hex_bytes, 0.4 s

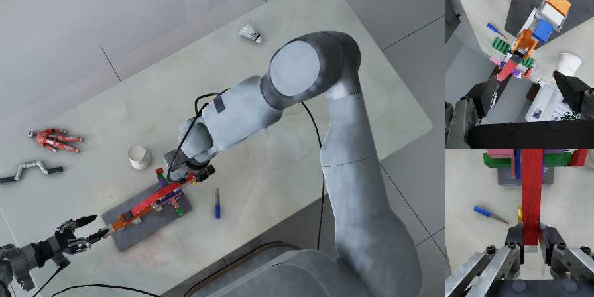R -81 1196 226, -9 99 -4, -50 -1 86, 19. L -346 1211 85, 77 42 48, -64 54 55, 69. Camera 1365, 0 97 24, 100 0 0

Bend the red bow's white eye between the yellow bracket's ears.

8107D980E800800800FFF8008008008008008004DD
